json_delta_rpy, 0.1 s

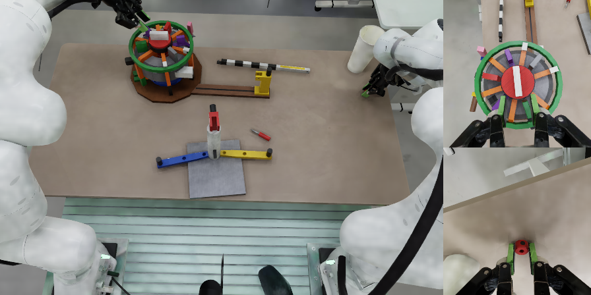R 578 -506 16, 7 25 -97, -96 26 0, 19. L 642 239 242, -1 -53 -85, -100 3 -1, 38. Camera -150 0 1036, 44 0 -90, 2 -100 1

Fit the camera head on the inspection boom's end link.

{"right": {"position": {"x": -0.5, "y": 0.1, "z": 10.2}, "grip": 0.01}}
